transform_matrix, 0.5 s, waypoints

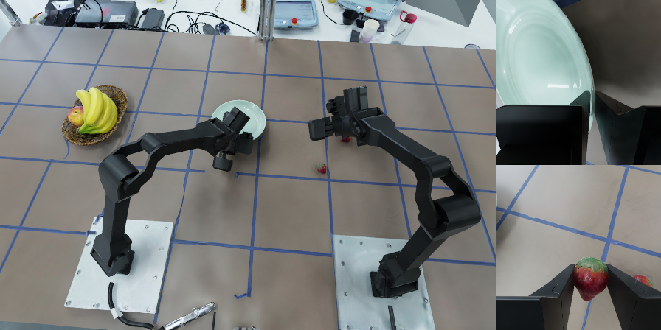R 460 -221 128, 61 20 -77, 31 -95 0, 25. L 419 98 43, 53 -8 -85, -83 15 -53, 2. Camera -101 3 853, 47 3 -88, 8 -100 1
right matrix: 0.728 0.310 0.612 0.460 0.241 -0.951 0.196 -0.221 0.642 0.005 -0.767 0.128; gripper: 0.025
left matrix: -0.170 -0.833 0.526 0.419 -0.985 0.154 -0.075 0.098 -0.018 -0.531 -0.847 0.043; gripper: 0.002

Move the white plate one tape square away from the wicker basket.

right matrix: 0.728 0.310 0.612 0.461 0.241 -0.951 0.196 -0.221 0.642 0.005 -0.766 0.128; gripper: 0.019
left matrix: -0.237 -0.821 0.520 0.408 -0.971 0.210 -0.111 0.059 -0.018 -0.532 -0.847 0.026; gripper: 0.000
